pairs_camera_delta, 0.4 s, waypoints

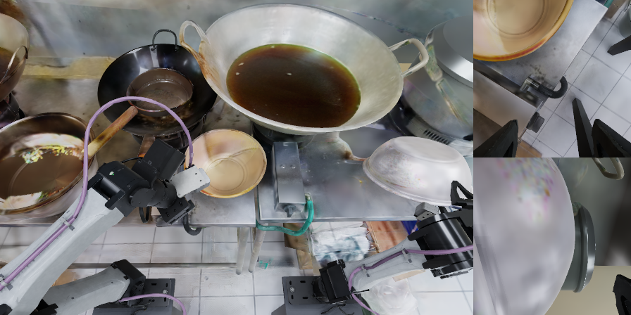R 586 101 768, 8 -84 54, 0 -55 -84, 90. L -135 107 688, 25 26 93, 56 75 -35, 54. Camera 856, 3 -56 -83

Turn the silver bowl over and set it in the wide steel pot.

R: position x=+11 y=-77 z=-27 rotation rx=+3.8 ry=-0.9 rz=+2.1 | L: position x=+0 y=+0 z=+0 grip=+1
